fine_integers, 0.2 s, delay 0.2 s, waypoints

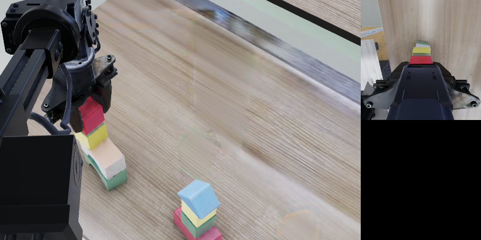R 202 177 123, 0 2 -100, 100 -7 -1, 30. Camera -4 -127 603, 45 36 -82, 62 -79 0
20191,17661,12266,-22827,-21354,-127,2992

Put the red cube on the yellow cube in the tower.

20190,17920,11703,-22955,-21213,-62,1968
